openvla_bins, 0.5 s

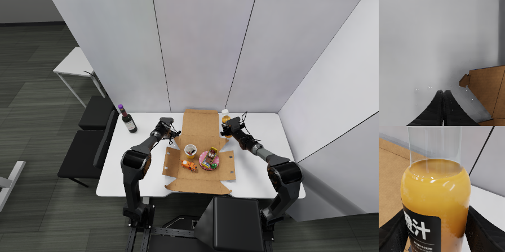R 229 -10 1015, -25 -41 88, 93 -36 9, 52. L -135 63 1066, -1 24 97, 100 7 -1, 0. Camera 1022, -1 -55 -84

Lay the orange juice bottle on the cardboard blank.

88 163 110 102 134 87 30 128 128 128 128 128 128 0
